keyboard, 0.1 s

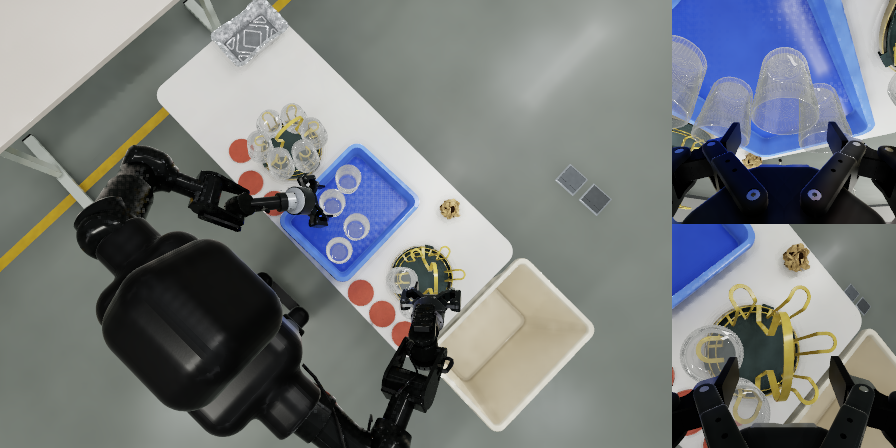R 255 1144 -6, 29 82 50, 95 -32 -2, 78. L -24 1264 235, 51 85 14, -25 0 97, 87. Camera 1388, 0 99 13, 100 0 0

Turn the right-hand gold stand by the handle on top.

R> d1 f1 w2 x1
